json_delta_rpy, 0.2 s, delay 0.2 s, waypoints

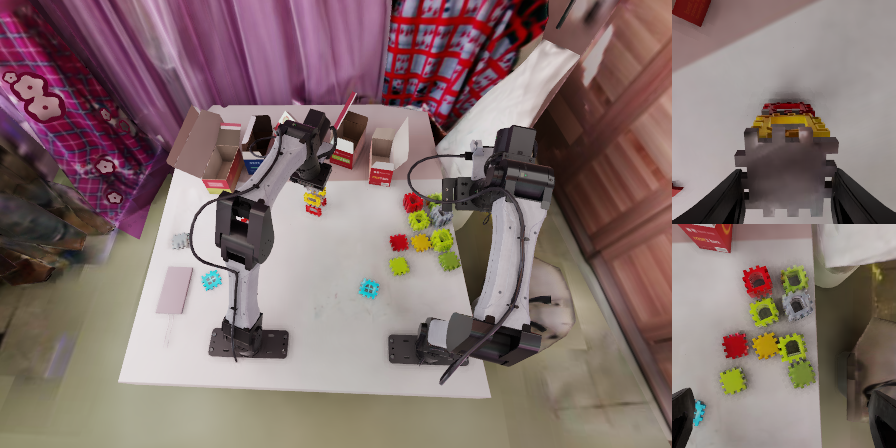R 278 -272 294, 44 1 -90, 2 -100 0, 98. L 413 84 133, 17 -7 -98, -34 -94 0, 50. Camera -140 3 944, 47 1 -88, 4 -100 0

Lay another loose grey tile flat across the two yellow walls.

{"right": {"position": {"x": -0.1, "y": 0.1, "z": 0.2}}, "left": {"position": {"x": -5.3, "y": 2.0, "z": -8.2}, "rotation": {"roll": 0.7, "pitch": 1.8, "yaw": -0.5}, "grip": 0.47}}
